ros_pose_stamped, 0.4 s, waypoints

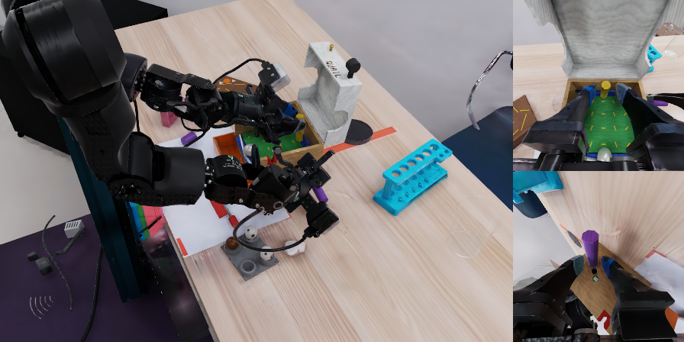R 355 -94 48, 65 43 -63, -72 7 -69, 29. L 374 2 117, 89 -11 -43, -12 -99 0, 31. Camera -18 -644 771, 29 62 -73, 91 -43 0
right_pose: {position: {x: 0.3549, y: -0.0942, z: 0.0483}, orientation: {x: -0.672, y: 0.604, z: -0.108, w: 0.415}}
right_gripper: {position: 0.0286}
left_pose: {position: {x: 0.3739, y: 0.0020, z: 0.1174}, orientation: {x: 0.846, y: -0.049, z: 0.531, w: 0.034}}
left_gripper: {position: 0.0312}

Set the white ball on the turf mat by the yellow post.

right_pose: {position: {x: 0.3556, y: -0.0944, z: 0.0486}, orientation: {x: -0.672, y: 0.604, z: -0.110, w: 0.415}}
right_gripper: {position: 0.0297}
left_pose: {position: {x: 0.3408, y: 0.0064, z: 0.1238}, orientation: {x: 0.859, y: -0.061, z: 0.507, w: 0.034}}
left_gripper: {position: 0.0325}
